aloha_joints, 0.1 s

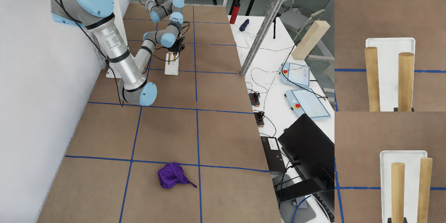R joints 34 -51 105 -90 118 161, 417 -46 204, 0 26 -96, -100 1 0, 16. L joints -34 -134 -101 -91 -119 -162, 417 21 204, 0 -25 -97, 100 -1 0, 16. Camera 424 -1127 1005, -3 57 -82, 100 6 1
[-0.589, -2.342, -1.767, -1.588, -2.078, -2.819, 0.19, 0.597, -0.893, 1.836, -1.570, 2.063, 2.814, 0.19]

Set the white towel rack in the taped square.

[-0.589, -2.342, -1.769, -1.587, -2.078, -2.821, 0.64, 0.598, -0.893, 1.835, -1.575, 2.062, 2.812, 0.00]
